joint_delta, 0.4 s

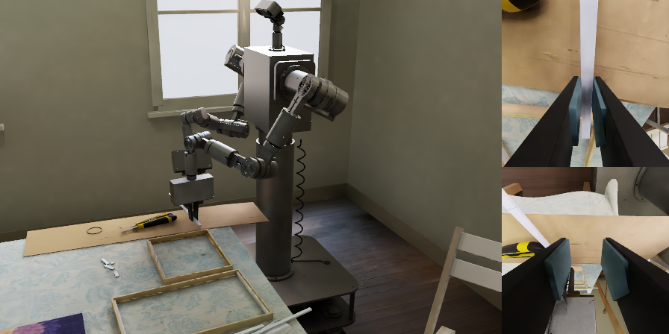R joints 122 -115 53 74 23 -91 -41, 349 -12 95, 1 50 -87, -100 0 -1, 31. L joints -117 -100 149 -78 -19 100 21, 402 161 50, 0 0 -100, -99 -14 0, 9. Torso joints 43. Base. Camera 775 1836 864, -32 -88 -34, -94 34 0

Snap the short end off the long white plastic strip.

R500500500500500500500499 L581621487271505586559491
